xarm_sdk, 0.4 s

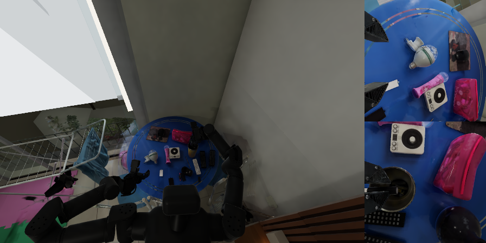R 589 -110 204, 23 4 -97, 19 -98 0, 14. L 340 269 226, 64 -11 -76, -17 -99 0, 69. Camera -54 -2 1260, 65 0 -76, 2 -100 2
right.set_servo_cartesian([588.8, -110.2, 204.0, -179.9, -13.4, 10.7])
right.set_gripper_position(107)
left.set_servo_cartesian([340.2, 269.5, 225.7, -180.0, -40.3, -9.9])
left.set_gripper_position(544)

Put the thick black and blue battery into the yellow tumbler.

right.set_servo_cartesian([599.7, -106.1, 180.1, -179.9, -13.7, 10.8])
right.set_gripper_position(0)
left.set_servo_cartesian([340.0, 269.4, 225.6, -180.1, -40.4, -9.8])
left.set_gripper_position(548)
